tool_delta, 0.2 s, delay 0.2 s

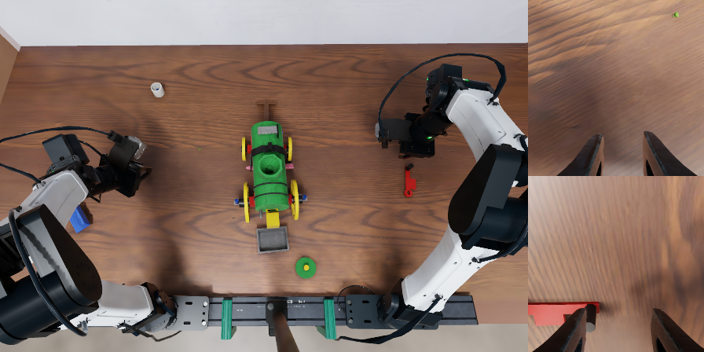R 353 723 330, -3 100 2, 15 -2 99, 36. L -307 723 277, 33 80 50, 87 -5 -49, 24. Camera 794, 0 94 34, 100 0 0

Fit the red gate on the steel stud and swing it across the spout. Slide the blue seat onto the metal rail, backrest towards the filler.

R463479498505481500499 L464475471518490470501
